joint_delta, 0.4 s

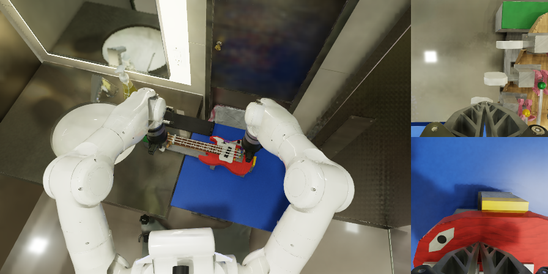R joints -130 72 101 -89 -99 -22 -53, 454 -239 102, 0 0 -100, -96 27 0, 0. L joints -44 -85 69 -76 109 -5 62, 485 116 109, 1 -1 -100, 96 -27 1, 0. Camera 40 -39 1083, 44 -2 -90, -2 -100 1

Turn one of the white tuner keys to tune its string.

R497499500498500500504501 L498504509500505502506501
